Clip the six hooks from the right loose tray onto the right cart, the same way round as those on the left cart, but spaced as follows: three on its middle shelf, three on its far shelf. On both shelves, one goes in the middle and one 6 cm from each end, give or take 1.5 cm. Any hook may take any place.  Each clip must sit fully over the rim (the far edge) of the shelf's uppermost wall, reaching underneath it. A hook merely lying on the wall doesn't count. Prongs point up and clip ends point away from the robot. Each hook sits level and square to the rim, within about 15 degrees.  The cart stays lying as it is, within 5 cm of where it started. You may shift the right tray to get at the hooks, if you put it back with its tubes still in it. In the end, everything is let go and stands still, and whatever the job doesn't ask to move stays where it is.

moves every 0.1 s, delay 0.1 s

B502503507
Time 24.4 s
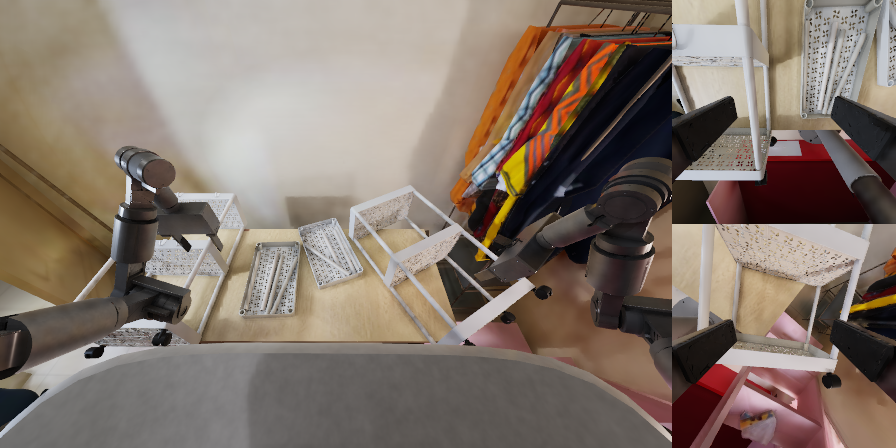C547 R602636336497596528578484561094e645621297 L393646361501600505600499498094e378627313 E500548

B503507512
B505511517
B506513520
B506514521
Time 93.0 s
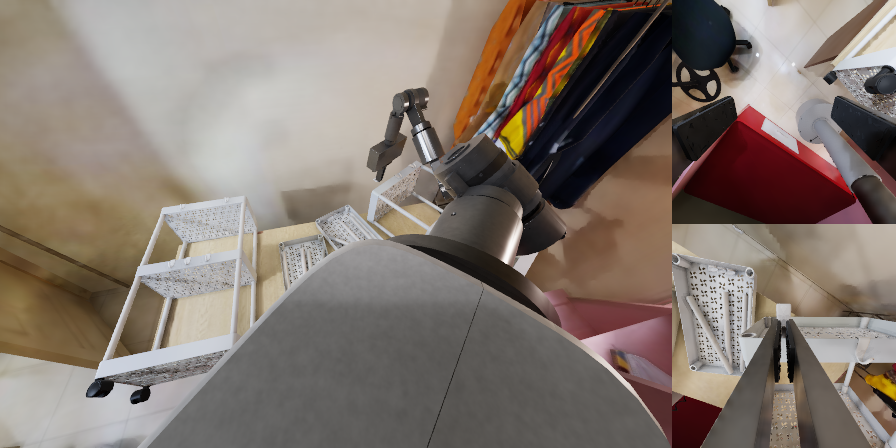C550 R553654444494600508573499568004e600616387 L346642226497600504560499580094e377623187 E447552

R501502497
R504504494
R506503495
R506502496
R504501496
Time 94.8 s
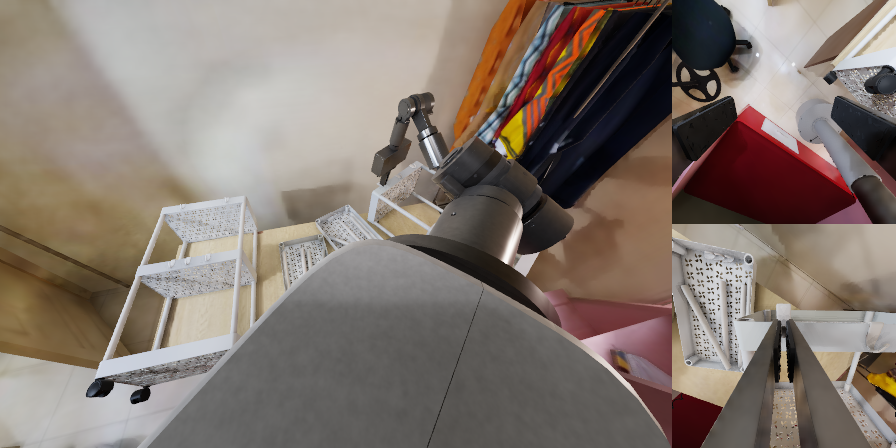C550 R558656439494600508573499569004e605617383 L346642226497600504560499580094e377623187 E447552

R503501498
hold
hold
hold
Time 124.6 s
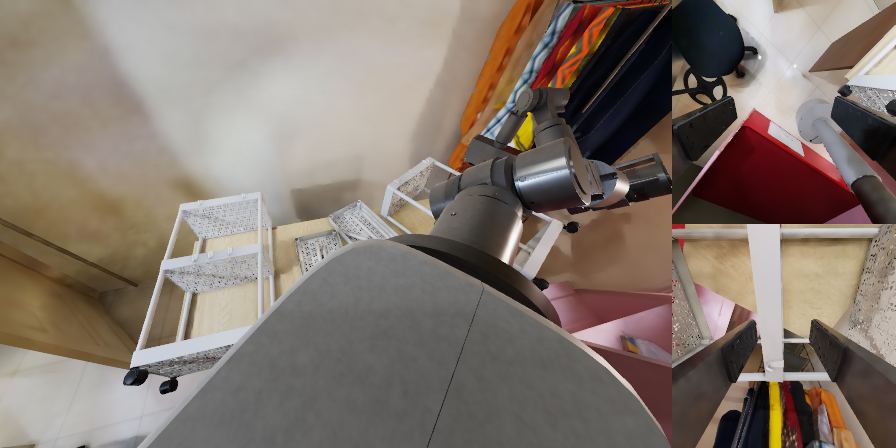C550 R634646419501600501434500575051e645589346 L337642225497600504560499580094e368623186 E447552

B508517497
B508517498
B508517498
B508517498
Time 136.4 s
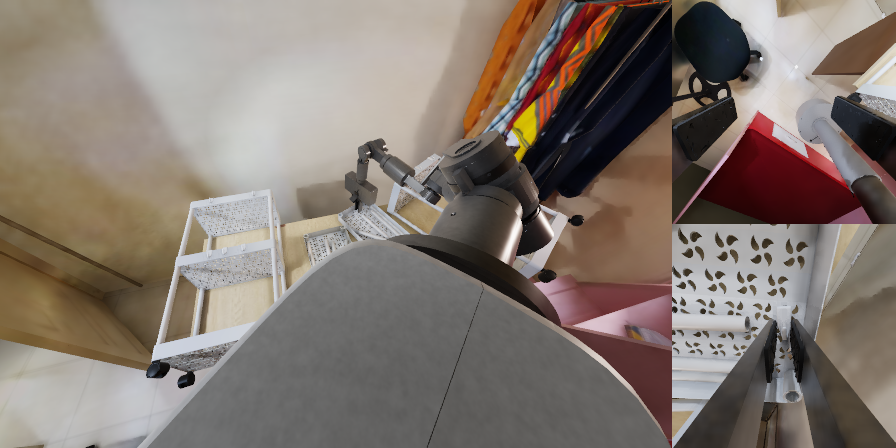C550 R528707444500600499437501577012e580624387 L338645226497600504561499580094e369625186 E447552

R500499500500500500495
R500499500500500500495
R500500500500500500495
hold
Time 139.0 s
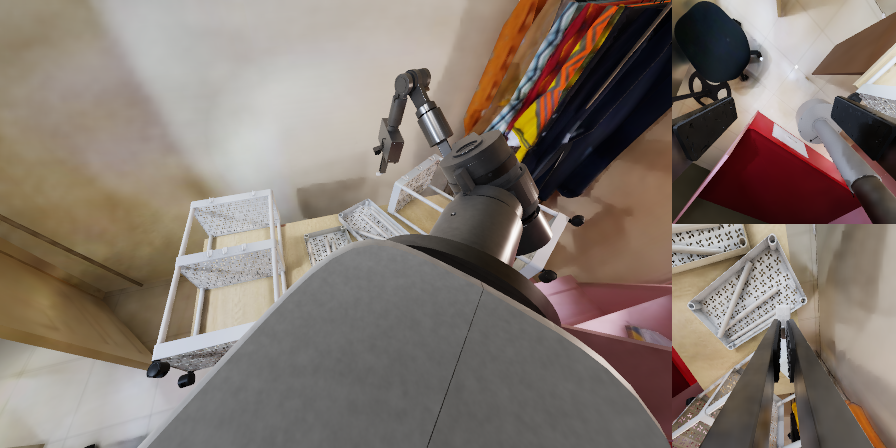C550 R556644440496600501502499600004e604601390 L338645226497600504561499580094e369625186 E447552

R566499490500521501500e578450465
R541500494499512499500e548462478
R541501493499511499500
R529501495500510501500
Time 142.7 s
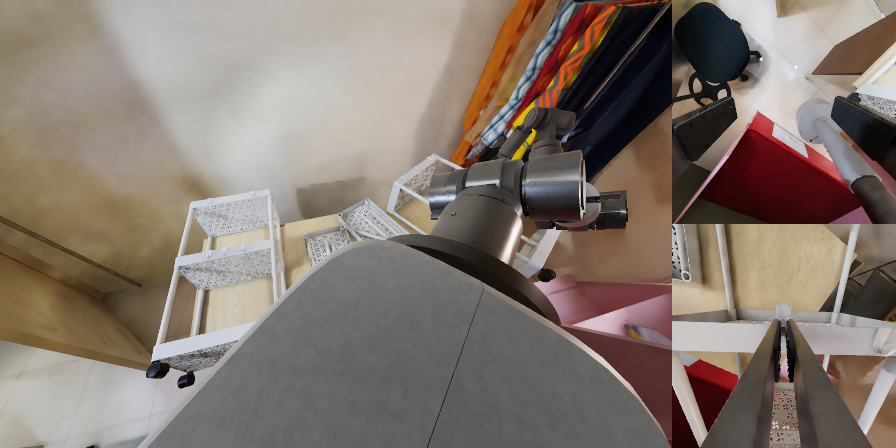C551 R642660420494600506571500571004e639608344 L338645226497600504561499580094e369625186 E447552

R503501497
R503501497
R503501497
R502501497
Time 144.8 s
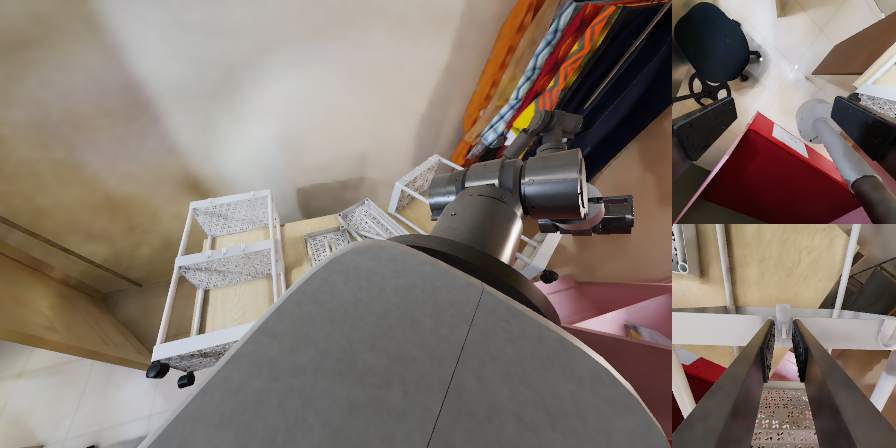C551 R644660417494600506571500571015e640608341 L338645226497600504561499580094e369625186 E447552

hold
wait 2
R500500500500483499540
R500501500500465498540
R500501500500456496525
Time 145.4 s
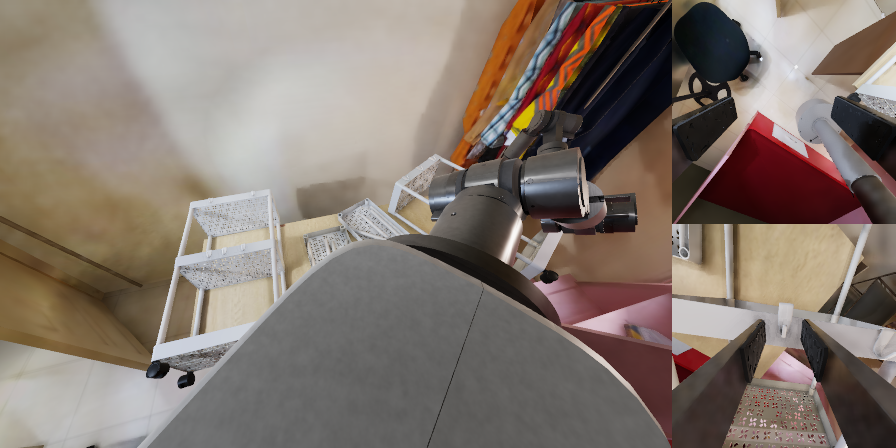C551 R645660417494600505549499587055e641605341 L338645226497600504561499580094e369625186 E447552

R500501499500450496500
R500501500499448496500
R500501500500448495500
R500501500500449496500
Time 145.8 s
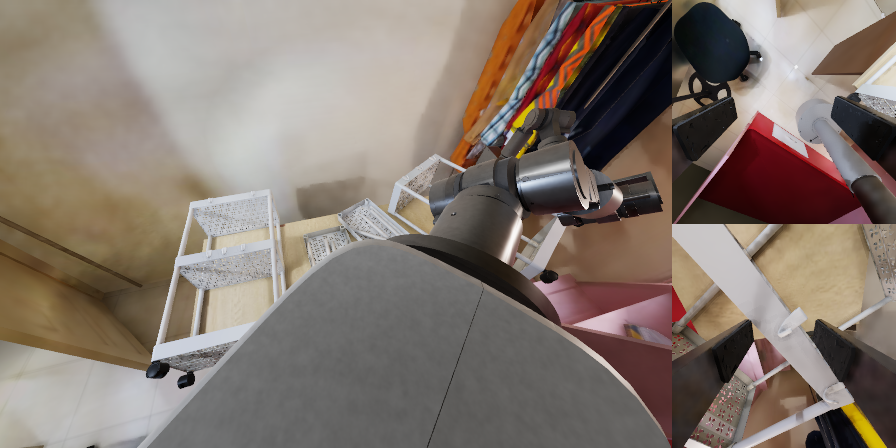C551 R645661418498600501471498596059e645597341 L338645226497600504561499580094e369625186 E447552

R501501500500449496500
R501507500500473498500
R500513499500495499500
R499508500500500500495
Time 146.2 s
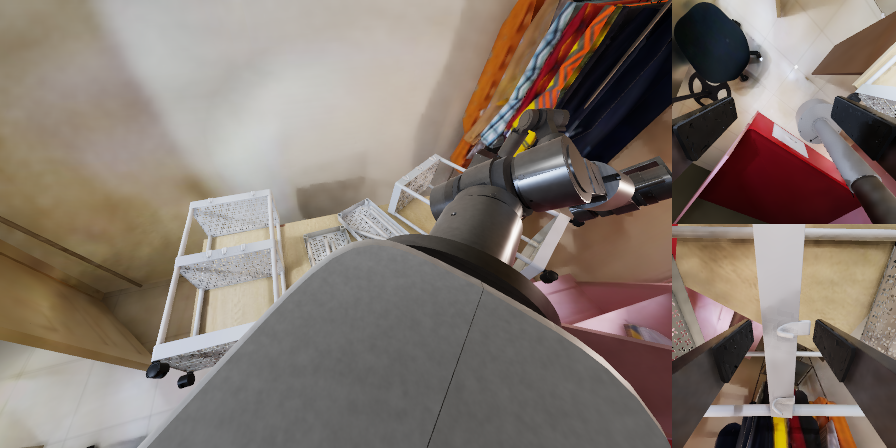C551 R645663417501600501432500573059e647593340 L338645226497600504561499580094e369625186 E447552

R500503500500500500495
R500501501500500500494
R499500501500501500494
R499500501500501500494
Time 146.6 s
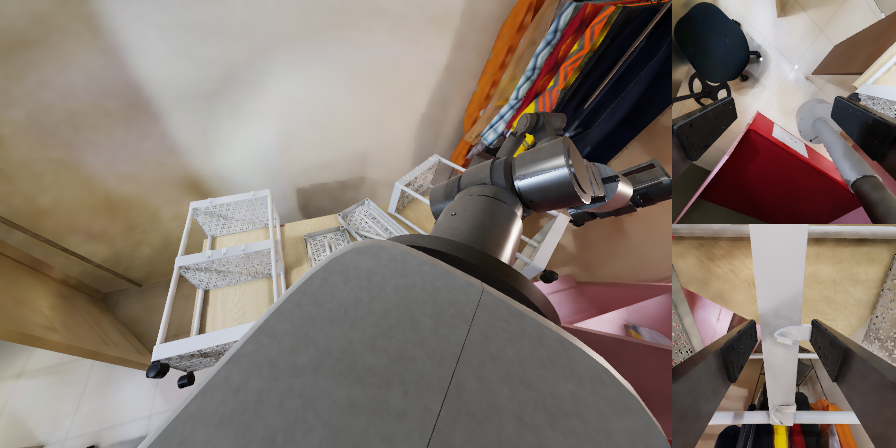C551 R645665417500600500432500573049e647594340 L338645226497600504561499580094e369625186 E447552

R499500501500500500494
R498500502500500500494
R498500503500500500494
R498500502500500500494
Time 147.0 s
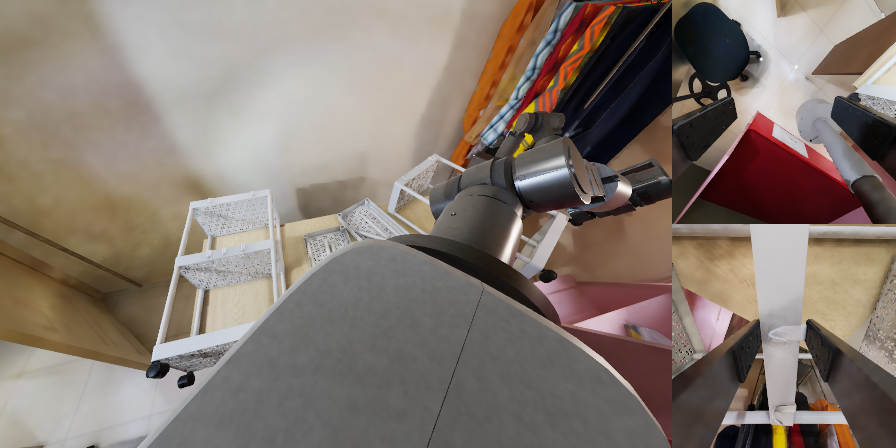C551 R644665418501600500432500573039e647594341 L338645226497600504561499580094e369625186 E447552

R498500502500501500494
R499500501500501500494
R500500500500500500495
R500500500500500500495
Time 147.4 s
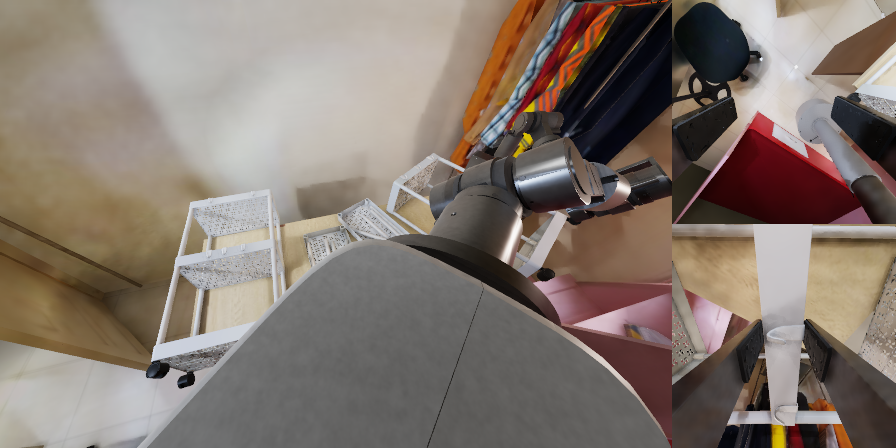C551 R644665418501600500432500573037e647594342 L338645226497600504561499580094e369625186 E447552

R500500500500500500507
R500500500500500500514
R500500500500501500514
R500500500500501500505
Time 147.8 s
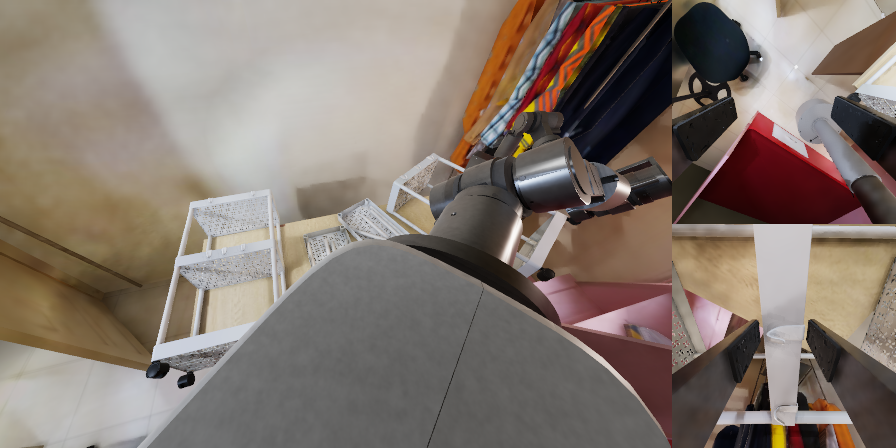C551 R644665418501600500432500573050e647594342 L338645226497600504561499580094e369625186 E447552

hold
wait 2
R500494500
R500488500
R497478497
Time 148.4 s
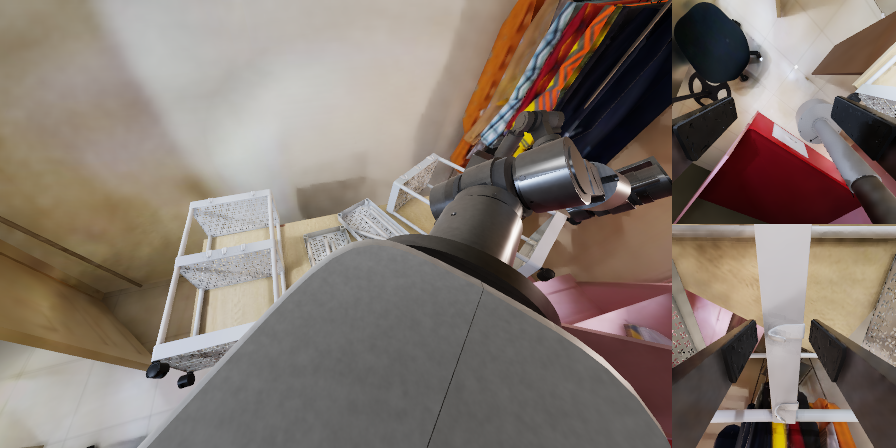C551 R644662419501600500432500574050e647593342 L338645226497600504561499580094e369625186 E447552

R493470493
R476480496500511500500
R459491500500523500500
R444495501500525500495
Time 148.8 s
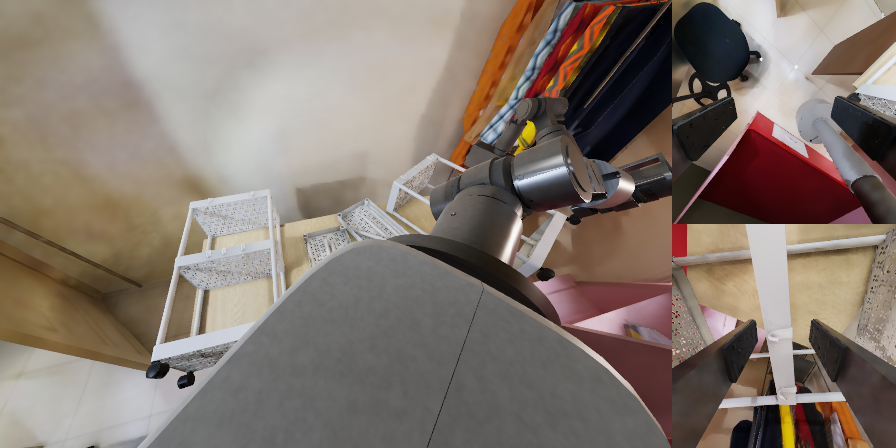C551 R634654417501600500447500585050e646593344 L338645226497600504561499580094e369625186 E447552

R437494502500525500495
R433493503500525500494
R434492502500525500494
R432492503501519501494e474512535
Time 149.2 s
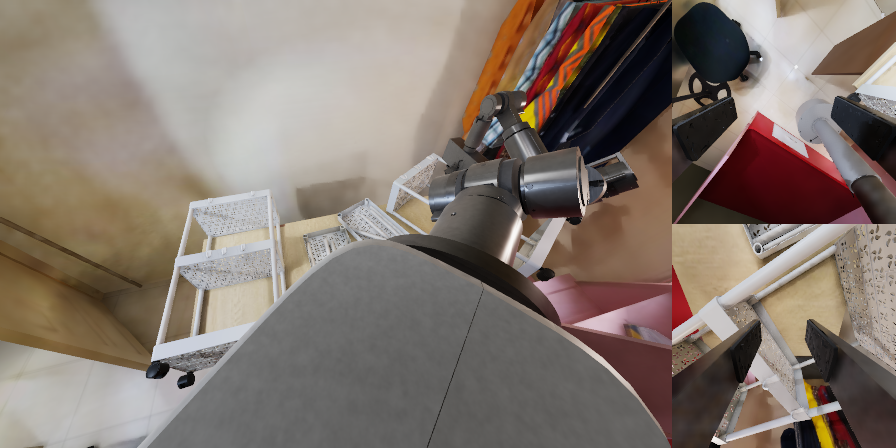C551 R606652418501600499485501599041e638598356 L338645226497600504561499580094e369625186 E447552

R432492504501514501494e473507538
R433493507500507500494
R432494509500501500494
R434495514501497500494
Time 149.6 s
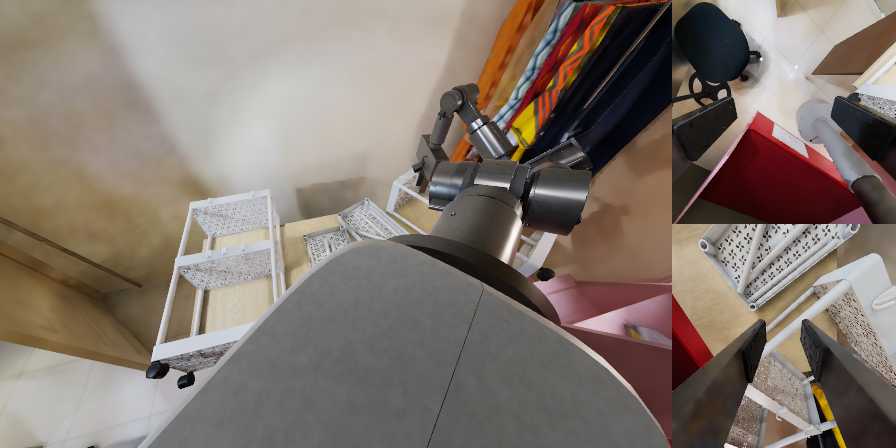C550 R576650420501600498499502600030e626600373 L338645226497600504561499580094e369625186 E447552

R436498516501494500494
R437498527501490501494e435530539
R437501534501485502494
R447516538501484501494
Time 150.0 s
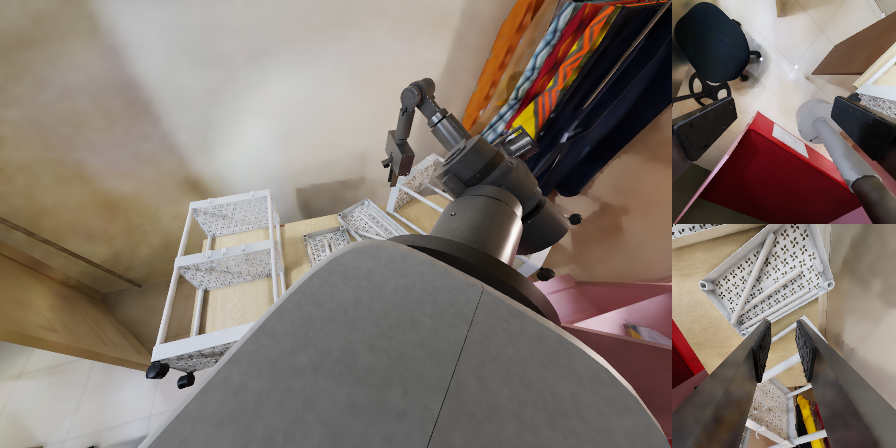C550 R550650431501600499483501599020e606603389 L338645226497600504561499580094e369625186 E447552

R454527541500484501494
R465543533500485501495
R474553524500485500500
R482561517500485500500
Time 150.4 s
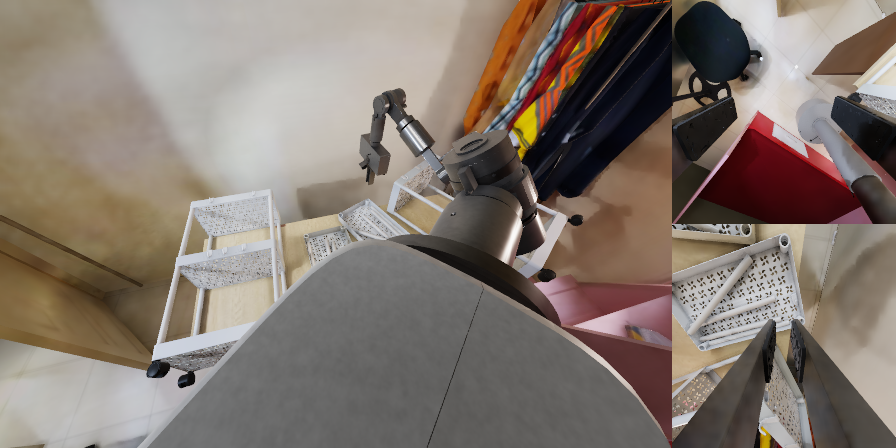C550 R536668445501600499460501592013e588611394 L338645226497600504561499580094e369625186 E447552

R486564512500485500500
R493556507500484500500
R495544505500484500500
R497533502499490500500
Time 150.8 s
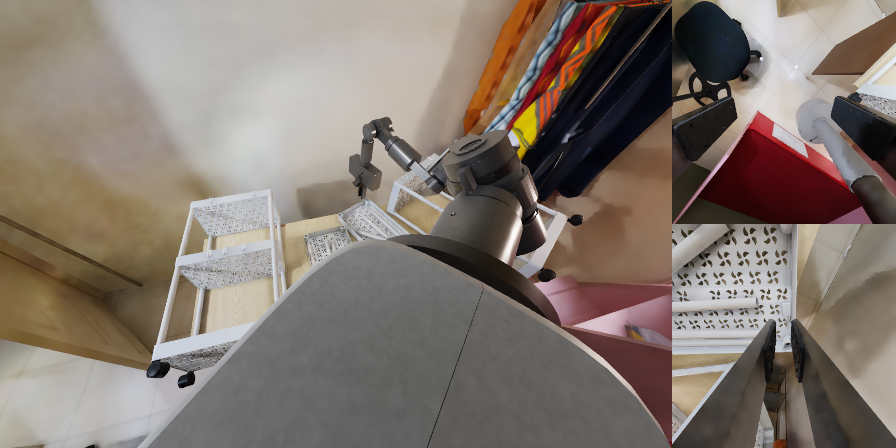C550 R532691450500600500439501580013e582617392 L338645226497600504561499580094e369625186 E447552

R497524501500496500500
R498516501
R500511500
R499506500
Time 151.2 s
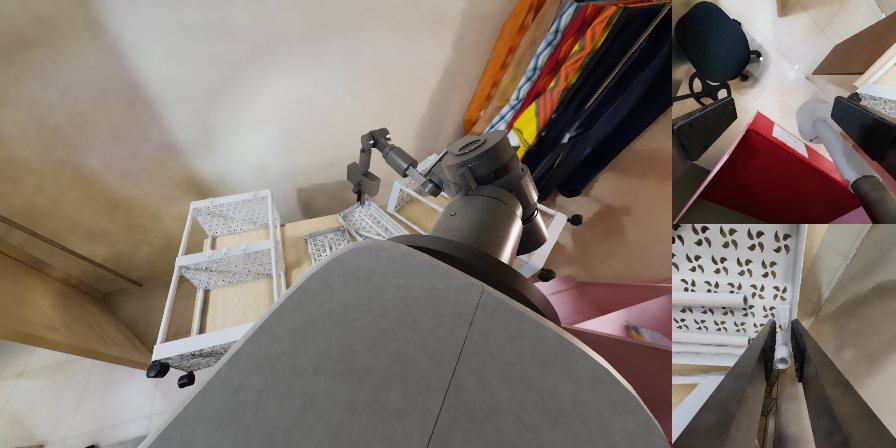C550 R531699450500600500437500578013e581620391 L338645226497600504561499580094e369625186 E447552

R499504500
R500502500
hold
hold
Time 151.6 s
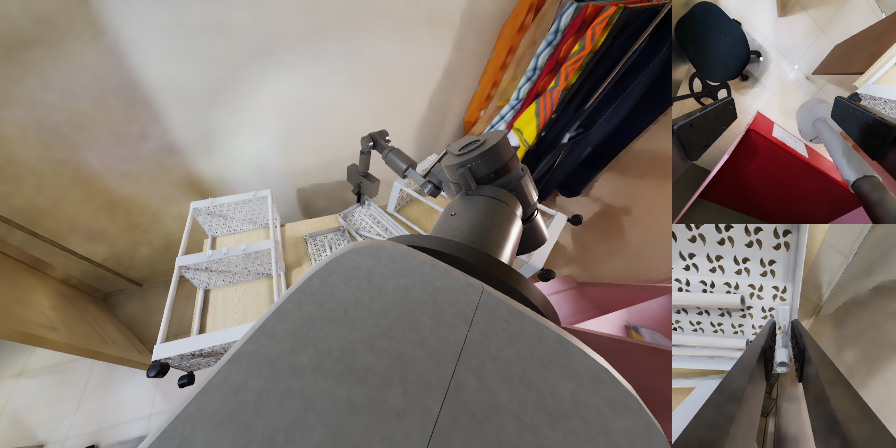C550 R531700450500600500437501577013e580620390 L338645226497600504561499580094e369625186 E447552

hold
R496502491
R491504481
R494508486
R498512493
R499514498
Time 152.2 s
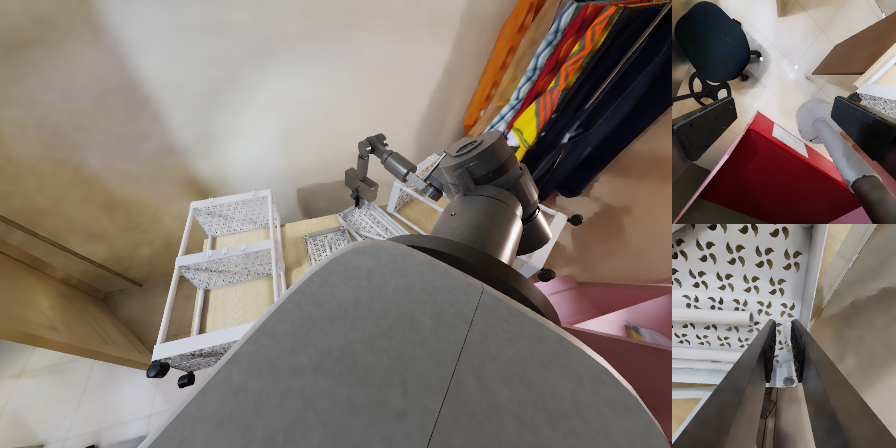C550 R528703445500600500436500577013e581622388 L338645226497600504561499580094e369625186 E447552

R500516499
R500512500
R500508499
R500503500
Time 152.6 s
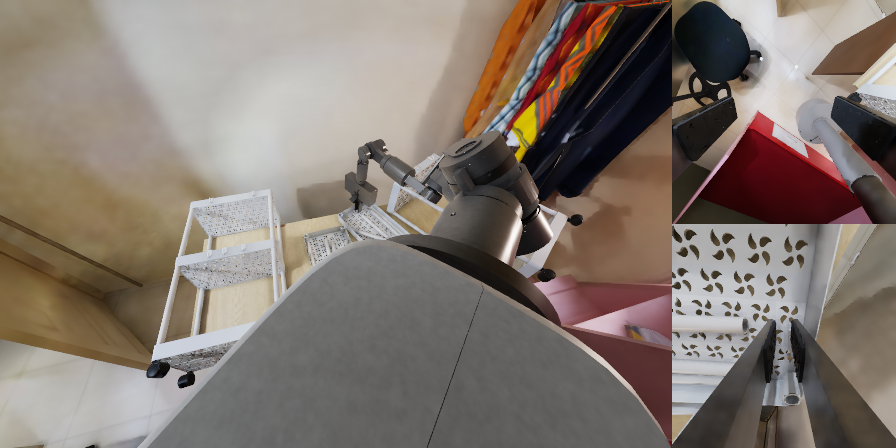C550 R528708445500600500437500577013e580624388 L338645226497600504561499580094e369625186 E447552

hold
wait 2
R499500500
R498501500
R499502499
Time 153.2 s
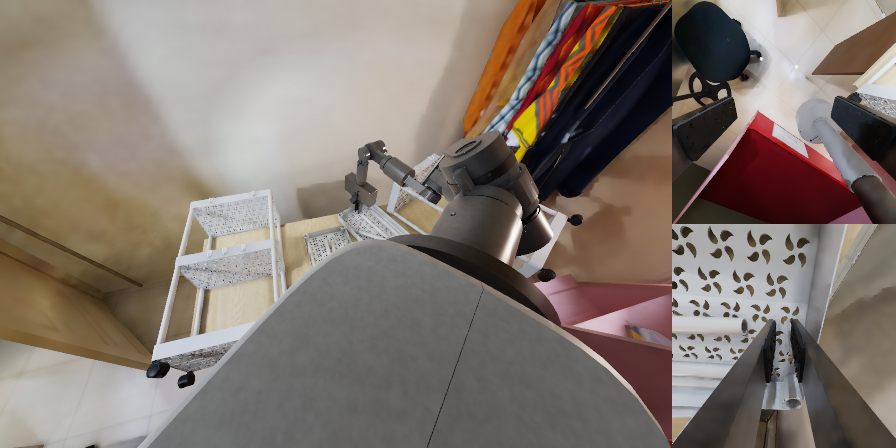C550 R528709444500600499437501577013e580624387 L338645226497600504561499580094e369625186 E447552

R500503499
R502501498
R504499495
R506499494
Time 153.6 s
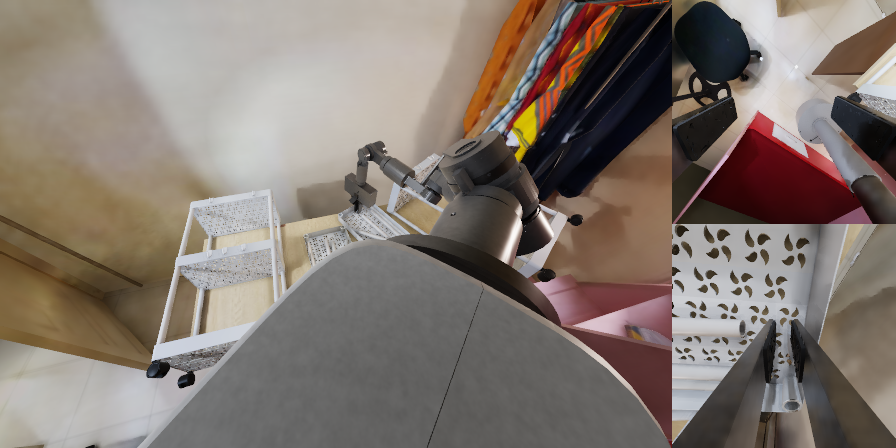C550 R528709444500600500436500577013e581624387 L338645226497600504561499580094e369625186 E447552

R507500493
R504500495
R503500497
R501497499
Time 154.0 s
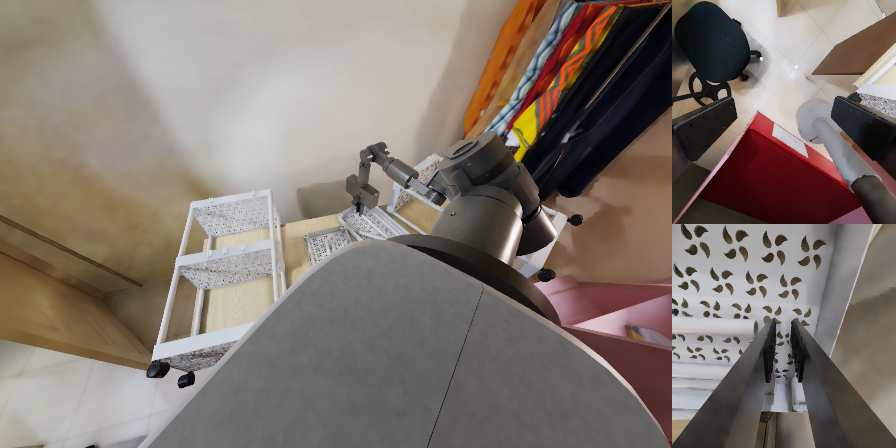C550 R530709442500600500436500577013e584624386 L338645226497600504561499580094e369625186 E447552

R500494500
R496495503
R494497506
R496497506
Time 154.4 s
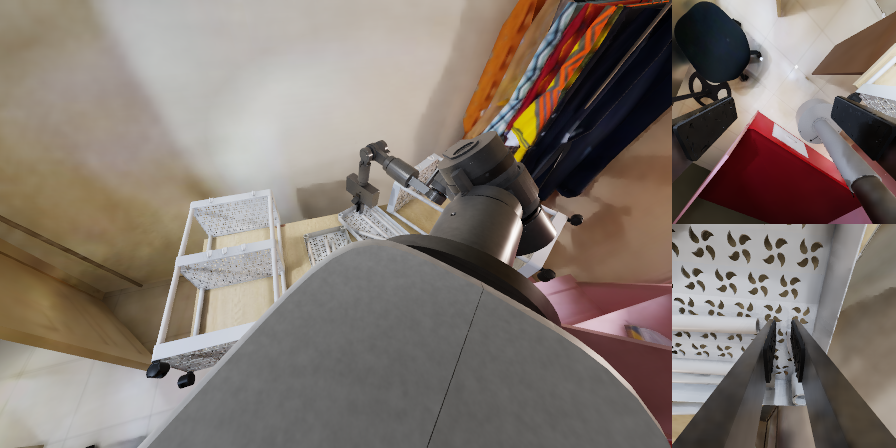C550 R529707443500600500437500577013e583624387 L338645226497600504561499580094e369625186 E447552

R497498504
R499499502
hold
hold
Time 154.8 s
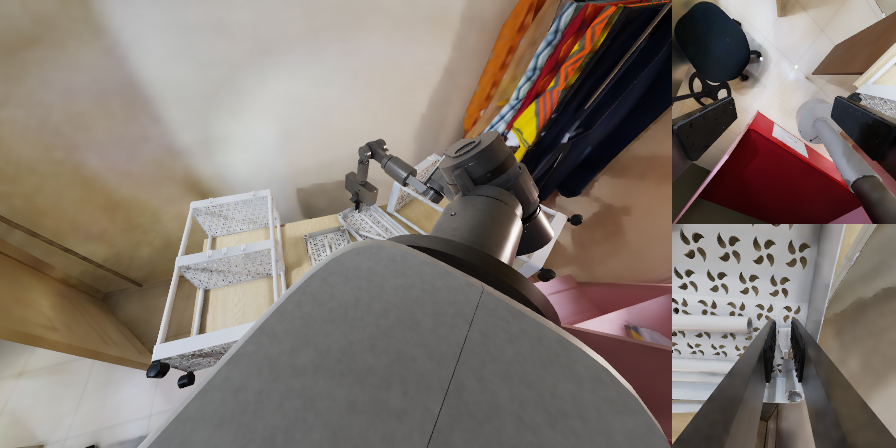C550 R529707444500600500437500577013e582623387 L338645226497600504561499580094e369625186 E447552

hold
R503499505
R507499509
R508499509
R508499508
R505499506
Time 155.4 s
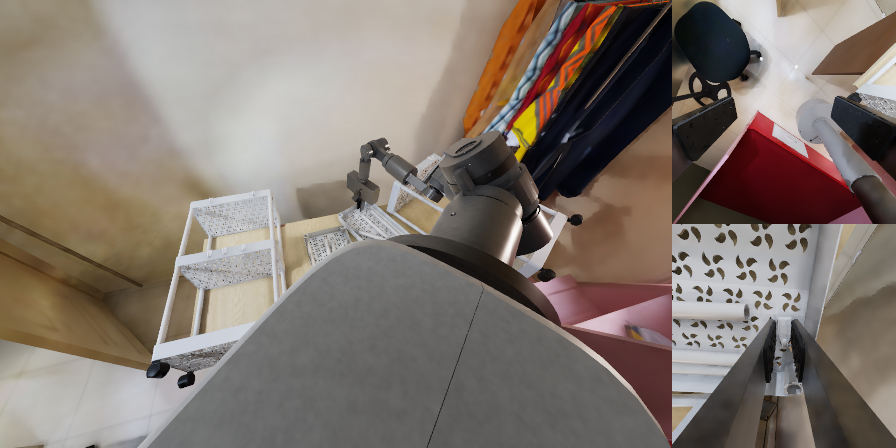C550 R532707447500600499436501577013e582623388 L338645226497600504561499580094e369625186 E447552

R503499504
R502500502
R502500502
hold
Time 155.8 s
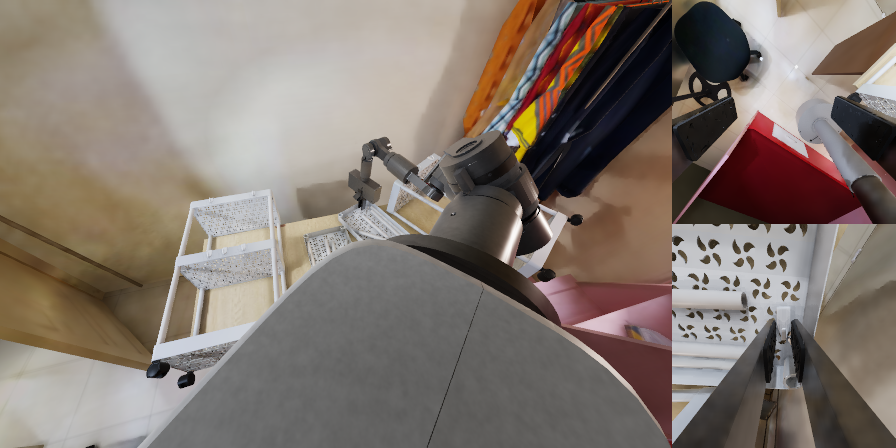C550 R533706448500600499436501577013e582622389 L338645226497600504561499580094e369625186 E447552

hold
R499500500500500500495
R499500500500500500495
R500500499500500500495
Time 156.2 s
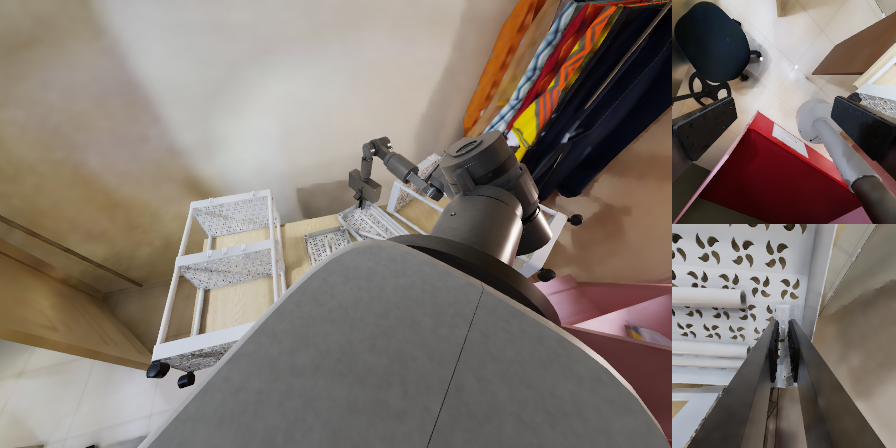C550 R533706448500600499437501577006e582622389 L338645226497600504561499580094e369625186 E447552

R500500500500500500495
hold
hold
hold
R500500500500500500507
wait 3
R501496499
R501493499
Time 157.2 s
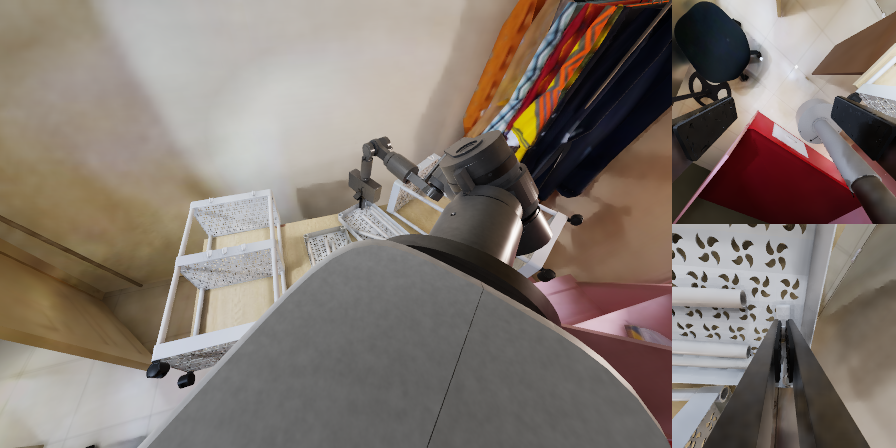C550 R533706448500600500436501577003e582622389 L338645226497600504561499580094e369625186 E447552

R491496495
R483500490
R480501490
R479500491
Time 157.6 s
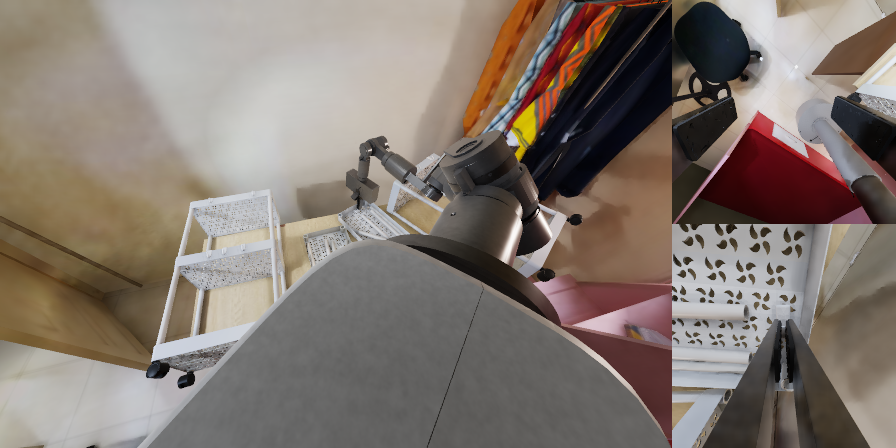C550 R528705445500600500436501577003e580622389 L338645226497600504561499580094e369625186 E447552

R484500500
R491500508
R494499507
R495499505
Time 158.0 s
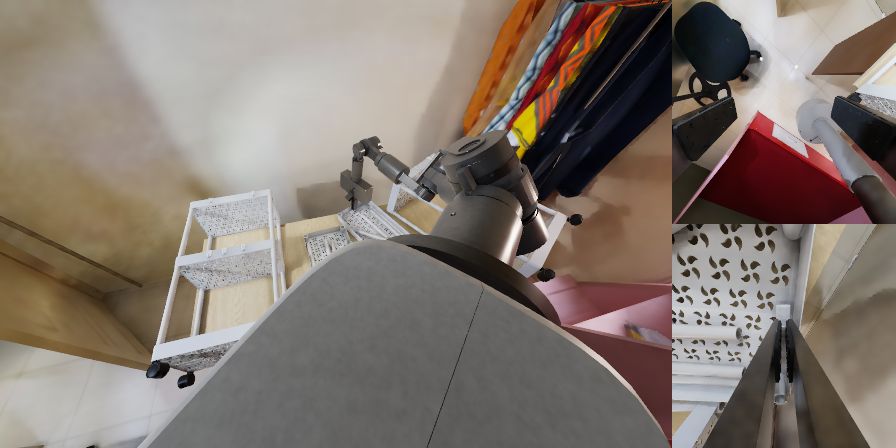C550 R523705446501600499437501577003e575623389 L338645226497600504561499580094e369625186 E447552

R497500503
R498500502
R502496499
R504491496
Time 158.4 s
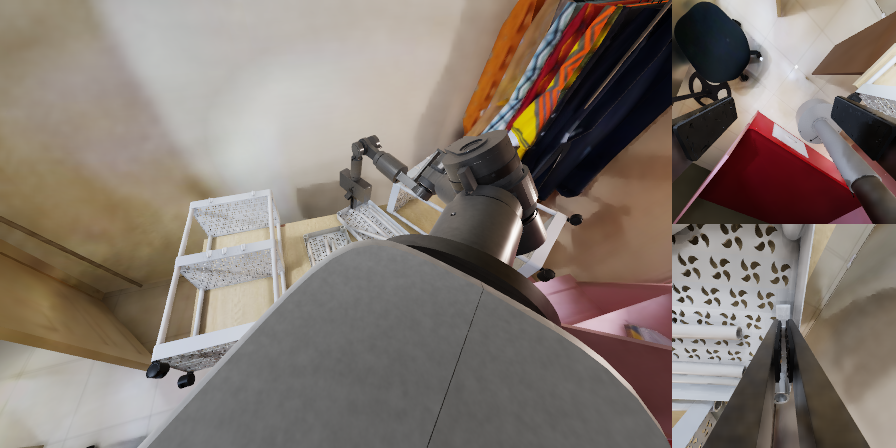C550 R522704447500600500436501577003e574622390 L338645226497600504561499580094e369625186 E447552

R504477496
R503466497
R501455500500506501500
R500450501500511501500
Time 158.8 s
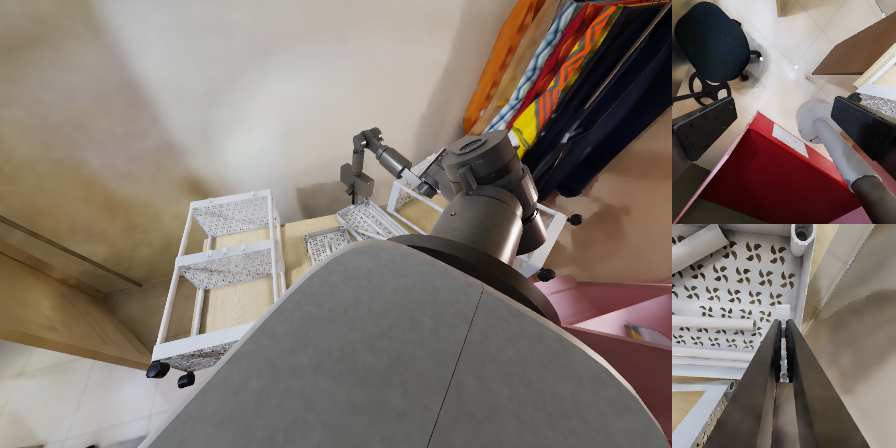C550 R523691445500600499439501579003e577619392 L338645226497600504561499580094e369625186 E447552

R500442501500516501500
R501439500500520501500
R508439498500521502500
R514440496500521502500
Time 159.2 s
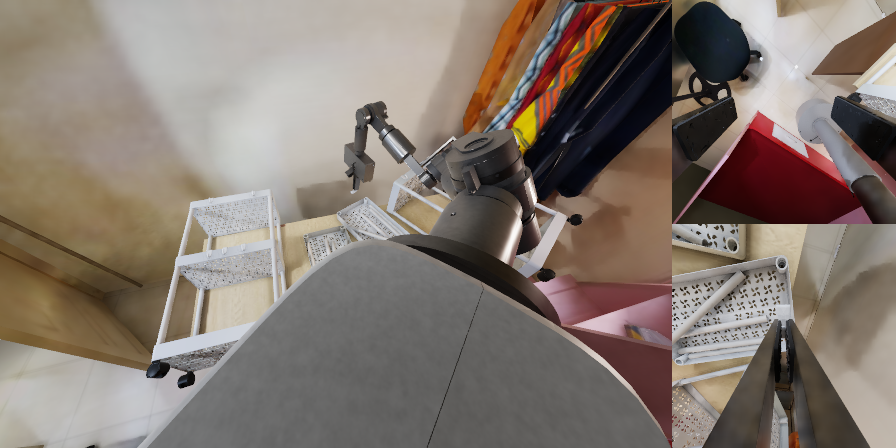C550 R524666445498600499463500593003e579613396 L338645226497600504560499580094e369625186 E447552

R527447491501521501500
R538454487501520501500
R550467483500521501500
R556479481500521501500
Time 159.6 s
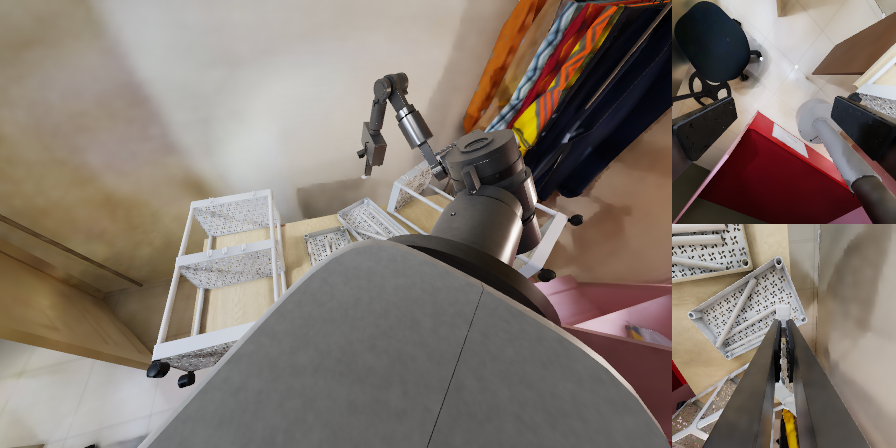C550 R539646440496600501494499600003e592606394 L338645226497600504561499580094e369625186 E447552

R559491479500520501500
R561497478500521501500
R560501479500520500500
R536501488500511500500e545470477
